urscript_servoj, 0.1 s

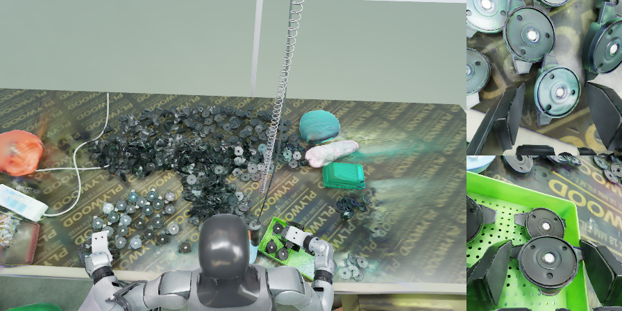R joints -1 -31 -16 12 -5 -24 63, 236 -214 39, 57 61 -55, 82 -47 33, 62. L joints 4 69 17 26 -46 47 -26, 171 448 13, 40 14 -91, 22 -97 -5, 54. Camera -143 1 1114, 57 -2 -82, -2 -100 1
servoj([-0.0250, -0.5486, -0.2819, 0.2073, -0.0851, -0.4183, 1.0920]) # right
rq_move(62) # right
servoj([0.0748, 1.2024, 0.3050, 0.4586, -0.7977, 0.8175, -0.4490]) # left
rq_move(85) # left

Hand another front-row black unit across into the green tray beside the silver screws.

servoj([-0.0274, -0.5466, -0.2780, 0.2109, -0.0870, -0.4212, 1.0889]) # right
rq_move(190) # right
servoj([0.0725, 1.1966, 0.2934, 0.4663, -0.7957, 0.8134, -0.4522]) # left
rq_move(81) # left
